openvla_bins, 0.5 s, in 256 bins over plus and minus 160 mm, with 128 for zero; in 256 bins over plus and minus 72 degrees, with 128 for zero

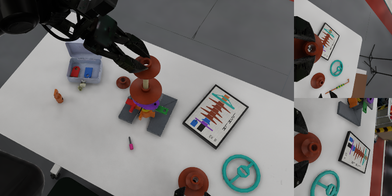R 140 273 829, 19 -37 91, 97 22 -11, 57. L -5 -93 744, 76 42 50, -18 87 -45, 30. Camera 954, 0 -46 -89

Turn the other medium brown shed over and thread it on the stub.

128 128 128 128 128 128 149 128 132 135 128 128 128 46
